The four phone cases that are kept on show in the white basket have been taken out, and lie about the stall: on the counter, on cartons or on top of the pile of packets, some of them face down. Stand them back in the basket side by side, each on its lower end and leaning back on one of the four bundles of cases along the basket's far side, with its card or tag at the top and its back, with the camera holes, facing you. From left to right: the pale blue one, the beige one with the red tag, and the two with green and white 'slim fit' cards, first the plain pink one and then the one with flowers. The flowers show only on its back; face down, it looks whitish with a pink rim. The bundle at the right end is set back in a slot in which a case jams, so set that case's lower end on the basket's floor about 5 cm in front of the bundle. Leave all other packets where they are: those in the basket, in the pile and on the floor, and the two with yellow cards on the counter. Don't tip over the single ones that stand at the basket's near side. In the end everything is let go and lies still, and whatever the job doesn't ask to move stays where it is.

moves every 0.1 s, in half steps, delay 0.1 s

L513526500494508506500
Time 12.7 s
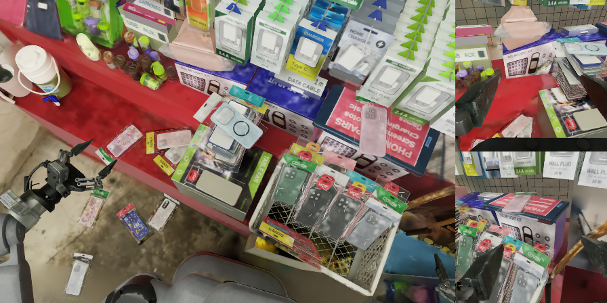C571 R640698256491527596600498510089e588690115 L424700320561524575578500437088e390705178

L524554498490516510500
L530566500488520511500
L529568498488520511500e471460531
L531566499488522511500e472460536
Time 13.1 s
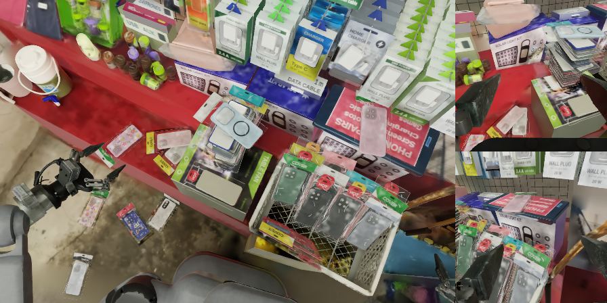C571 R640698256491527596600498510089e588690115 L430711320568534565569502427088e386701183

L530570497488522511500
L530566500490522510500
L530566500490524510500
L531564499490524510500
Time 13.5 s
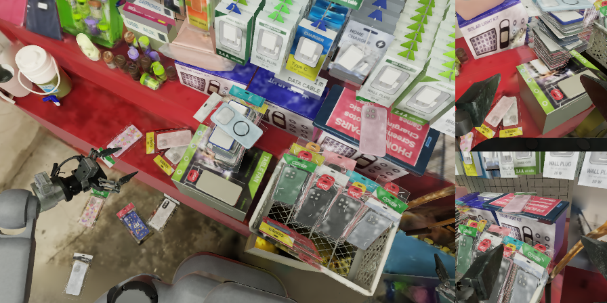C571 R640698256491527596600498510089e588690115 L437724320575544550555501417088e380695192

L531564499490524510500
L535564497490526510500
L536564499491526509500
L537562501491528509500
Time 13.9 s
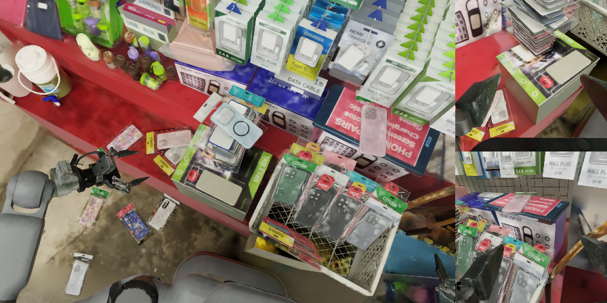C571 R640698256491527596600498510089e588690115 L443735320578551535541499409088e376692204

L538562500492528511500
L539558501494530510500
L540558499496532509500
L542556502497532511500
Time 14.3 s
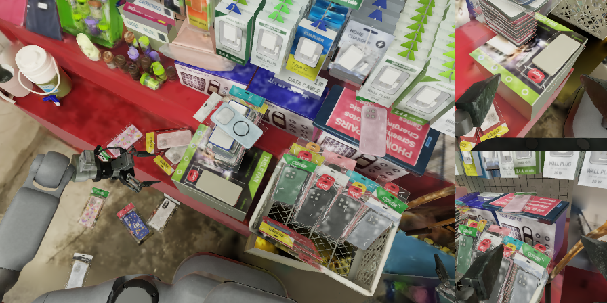C571 R640698256491527596600498510089e588690115 L451747320580558515520498402088e372689221

L546556500497532511500
L548552501499534510500
L547552502499536512500
L547546502499536512500
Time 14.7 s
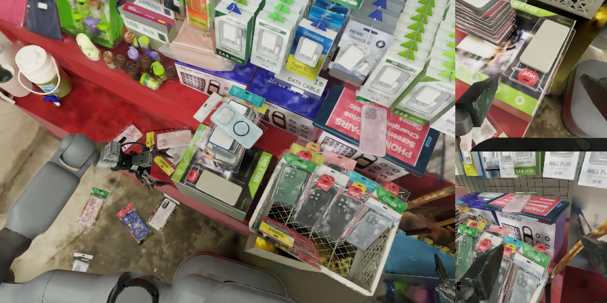C571 R640698256491527596600498510089e588690115 L463759321576565493493498400088e373687243

L548540504501534511500
L539534504503528510500
L533530503503524510500
L519518501501514506500
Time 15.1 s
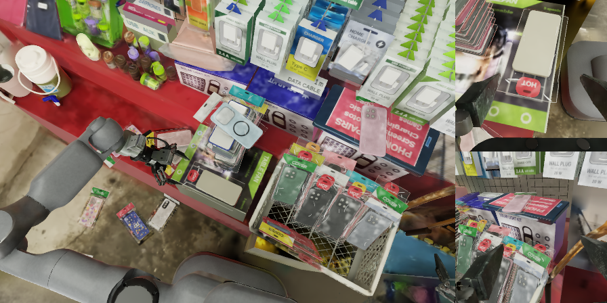C571 R640698256491527596600498510089e588690115 L471765321568571479472498404088e377686260

L519514501502514504500
L517516502503514505500
L515512499502510504500
L509510500502508504500
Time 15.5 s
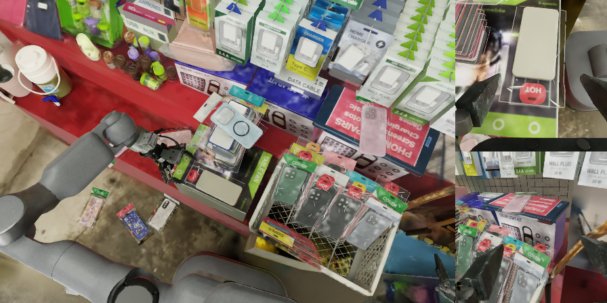C571 R640698256491527596600498510089e588690115 L476767322564573474464499407088e380686268

L510512501502510504500
L513510500502510504500
L509510500502508504500
L507508501501506502500
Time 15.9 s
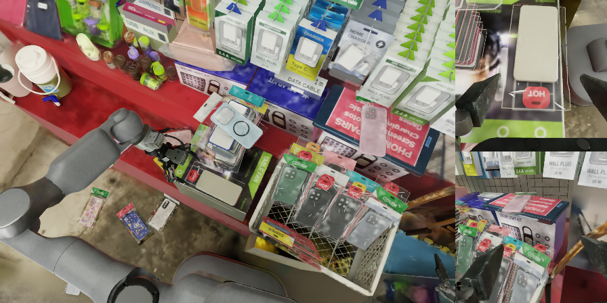C571 R640698256491527596600498510089e588690115 L478769322560575472458500409088e382686271

L507506501501506502500
L506508499500506504500
L509508500502508504500
L504506500
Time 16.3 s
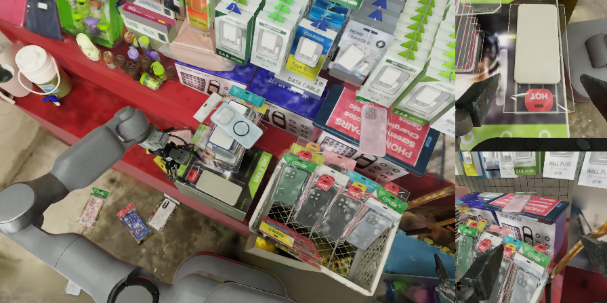C571 R640698256491527596600498510089e588690115 L479770322558576470455500411088e384686274

hold
hold
hold
L503524494498498501500
L509544491498496501500
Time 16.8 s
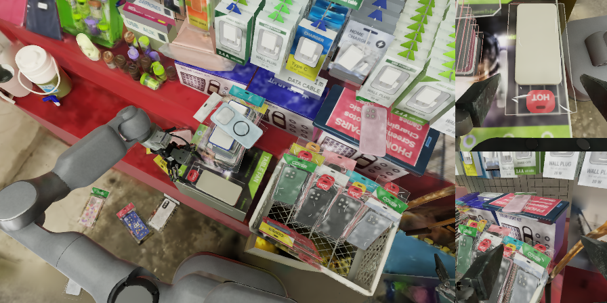C571 R640698256491527596600498510089e588690115 L480771322558576470454500411088e385686275

L508536489
L508526489
L511526494
L508522493
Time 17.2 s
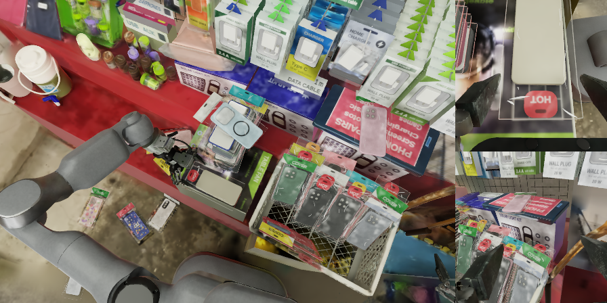C571 R640698256491527596600498510089e588690115 L481778321558576471455499411088e385687276

L506518494
L506518499
L505514497
L504510498
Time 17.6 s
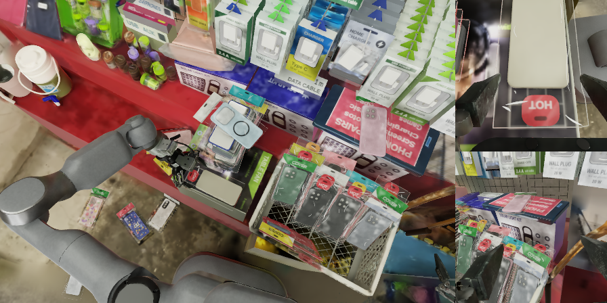C571 R640698256491527596600498510089e588690115 L482781320558576470455499411088e386688277

L502508499e503490505
L504512498e504488507
L504510500
L505510502
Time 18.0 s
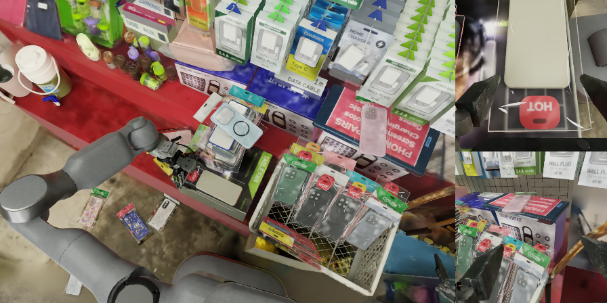C571 R640698256491527596600498510089e588690115 L482784319557576470455499411088e387687278

L505510502
L504510500
L504506500
L502504499502498499460
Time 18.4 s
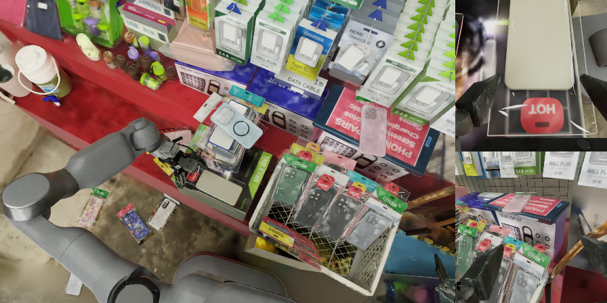C571 R640698256491527596600498510089e588690115 L483785320557576470455499411088e387687279

L500500500502500499460
L499500498500500500460
L499500498500500500460
L502500499500500500460
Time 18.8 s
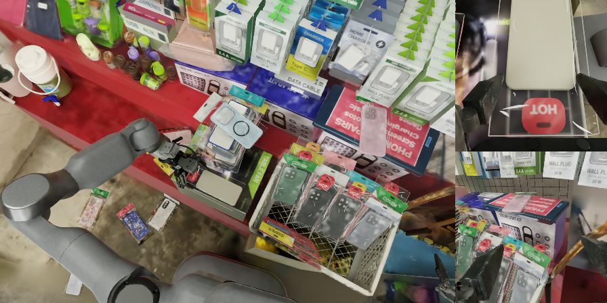C571 R640698256491527596600498510089e588690116 L483785320558576471455500411082e387687279

hold
R473496513503494505500 L494486489
R447490524506486511500 L490474481
R431490533507482512500 L487458473497496495490
R431490533507482512500 L490448469496492488490
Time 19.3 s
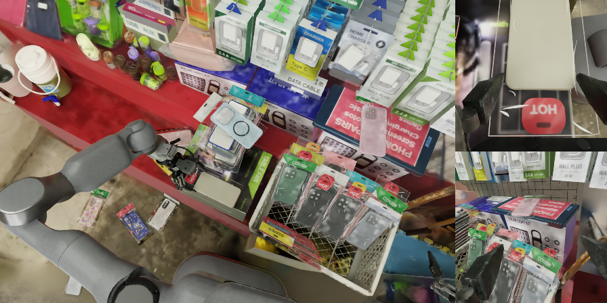C571 R634697259485524596599502515089e590691116 L482783317558576471456499410082e385687275

R433490532507482512500 L495442469493486479490
R435490531505484513500 L500440470489482472490
R435490531505484513500 L505438472487482468490
R434490529507482512500 L510436472487482468490
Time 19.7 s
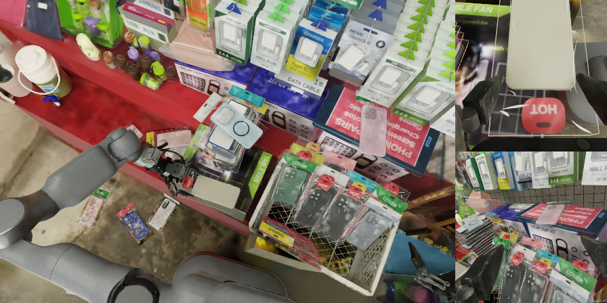C571 R619694266470517594595511528089e595692118 L481769310575561474468499405082e378686261

R435490531507482512500 L514434476488484470490
R435490531507484512500 L518434479488486470490
R434490529507484512500 L523434479489488472490
R434490529507484512500 L524436480490488473490
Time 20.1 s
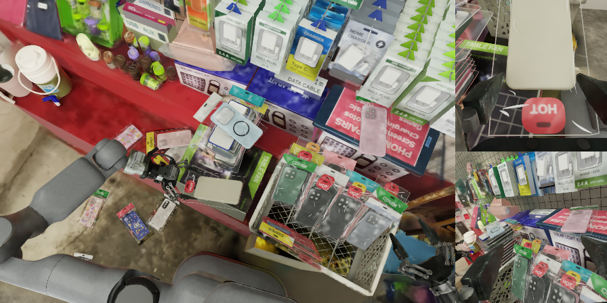C571 R609692271460510591591517538089e600694121 L484757307588543478477498403082e375687253

R434490529507484512500 L527434483490490473490
R434490529507482512500 L529436487490492473490
R434490529507482512500 L531436490490494473490
R434490529507482512500 L531436490490494473490
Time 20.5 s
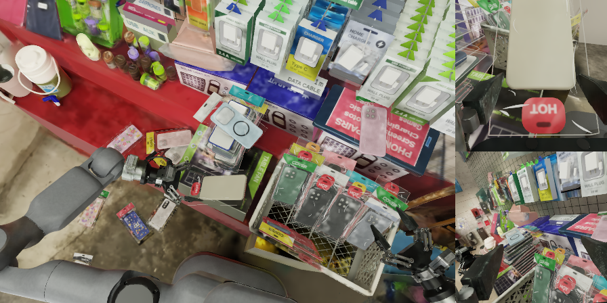C571 R595689278449501586584523550089e609695126 L491742303596521482483493402082e373686248

R433490527507482512500 L532436492490494473490
R434490529507484512500 L533436494491494475490
R434490529505484513500 L534438495491496475490
R433490527505482513500 L535436497490498473490
